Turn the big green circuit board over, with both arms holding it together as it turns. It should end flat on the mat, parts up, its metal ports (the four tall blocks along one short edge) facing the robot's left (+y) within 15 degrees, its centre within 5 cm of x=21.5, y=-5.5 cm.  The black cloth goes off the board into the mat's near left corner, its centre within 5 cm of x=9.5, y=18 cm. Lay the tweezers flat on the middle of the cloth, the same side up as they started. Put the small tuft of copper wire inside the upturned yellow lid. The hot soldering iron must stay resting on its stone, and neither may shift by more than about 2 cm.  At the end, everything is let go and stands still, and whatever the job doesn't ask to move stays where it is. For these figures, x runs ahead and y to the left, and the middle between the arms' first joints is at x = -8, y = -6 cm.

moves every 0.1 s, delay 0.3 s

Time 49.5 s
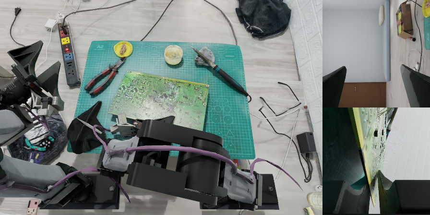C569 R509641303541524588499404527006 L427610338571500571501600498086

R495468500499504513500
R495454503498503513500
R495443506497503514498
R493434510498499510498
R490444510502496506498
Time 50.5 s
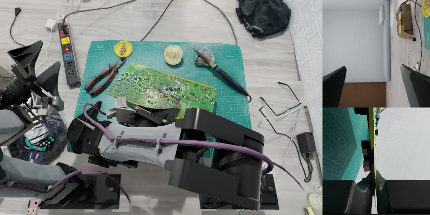C569 R512625303548535581511407534003 L427610338571500571501600498086

R490474508508494504498
R491478507508495503498
R494485506506496501498
R496493504504497500498
R498498502
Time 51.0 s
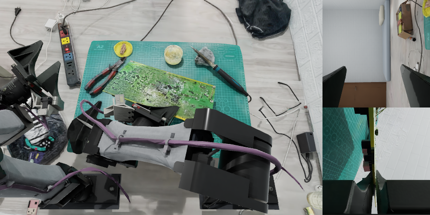C569 R510620304545535583513406532003 L427610338571500571501600498086

hold
hold
hold
hold
hold
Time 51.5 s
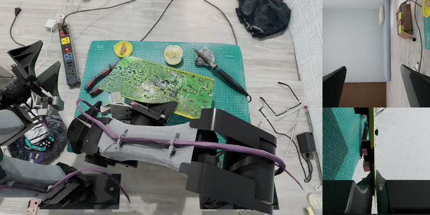C569 R509618306543532585512405529003 L427610338571500571501600498086

hold
R501501504501496499498
R501500509502492499498
R504497512502489496498
R507493514502487491498
R508492516502487488498
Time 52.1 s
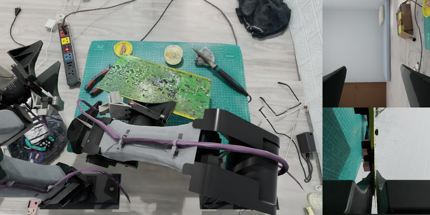C569 R507620307537533587519406528003 L427610338571500571501600498086

R511491516502487484498
R511491515502487482498
R511492515502486480498
R510493515502487480498
R510496514500486480498
